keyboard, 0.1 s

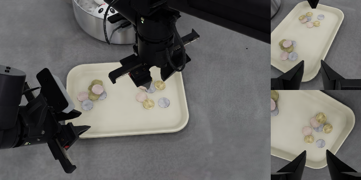R 37 546 374, 4 100 2, 87 -4 49, 33. L -98 556 294, 57 70 43, 52 9 -85, 27. Camera 620, 0 84 55, 100 0 0

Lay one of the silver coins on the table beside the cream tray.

R> d2 f1 s1 q3 x1 L> d2 f7 k2 e6 j2 x1
